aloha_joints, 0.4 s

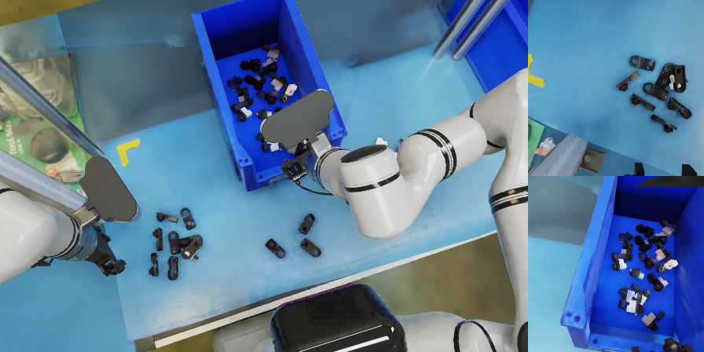R joints 78 85 -115 -115 -112 -111 260, 343 -83 183, 42 1 -91, 21 -97 8, 46. L joints -48 -52 114 102 85 97 -157, 289 277 149, 0 0 -100, -95 -32 0, 44. Camera 134 53 908, 26 -8 -96, -30 -95 0
[-0.844, -0.903, 1.994, 1.781, 1.476, 1.690, -2.741, 0.71, 1.366, 1.478, -2.015, -2.003, -1.958, -1.934, 4.541, 0.75]

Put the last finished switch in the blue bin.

[-0.844, -0.903, 1.994, 1.781, 1.476, 1.690, -2.741, 0.72, 1.337, 1.472, -2.000, -2.032, -1.961, -1.953, 4.629, 0.01]
